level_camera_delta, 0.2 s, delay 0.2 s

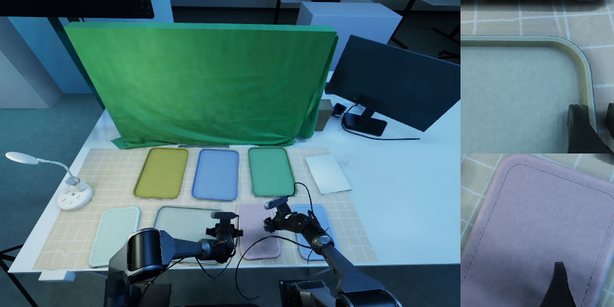R 190 791 294, -25 88 41, 91 6 42, 58. L -5 848 287, 1 79 62, 100 1 -4, 25. Camera 870, 2 78 63, 100 -2 0

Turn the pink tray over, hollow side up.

R504506501490512511499 L511442508510503491501
